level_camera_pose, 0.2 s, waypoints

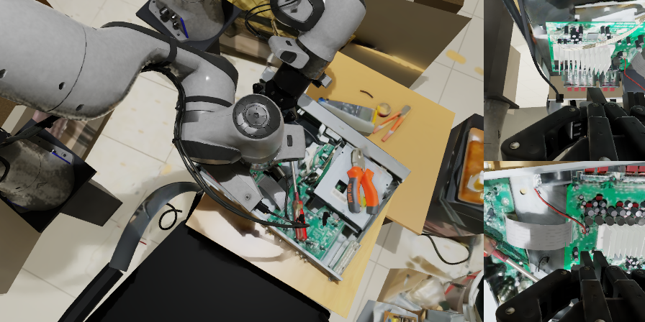R 40 865 240, 6 100 6, -71 0 70, 9. L 38 849 331, -52 66 -53, 71 0 -70, 1. Camera 959, 0 96 28, 100 0 0
R510716310506600506429500570009 L509712333448566447571500430001

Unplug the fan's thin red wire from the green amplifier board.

R510720309506600506428500570009 L508715330448567447571500430000
